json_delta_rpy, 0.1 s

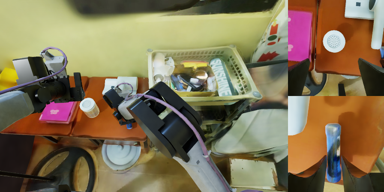R 350 108 36, 42 10 -90, 26 -97 1, 25. L 366 311 242, 71 6 -70, 9 -100 0, 86. Camera 53 -13 724, 54 6 -84, 6 -100 -4

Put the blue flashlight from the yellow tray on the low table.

{"right": {"position": {"x": -0.5, "y": -0.9, "z": -3.1}, "grip": 0.08}, "left": {"grip": 1.00}}
